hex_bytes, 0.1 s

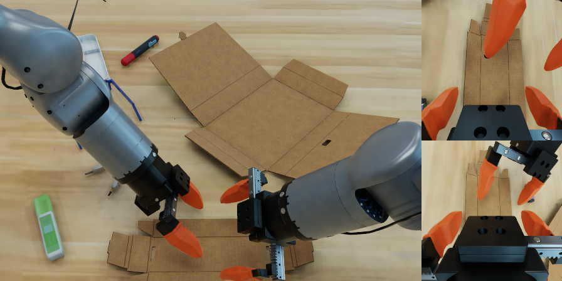R 17 439 251, -60 77 21, 3 -25 97, 91. L -25 471 285, 57 79 -23, 0 -28 -96, 91. Camera 521, -1 72 69, 100 1 0

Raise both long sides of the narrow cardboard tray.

7D37CE8587FF7F17D7000800800800800800800000
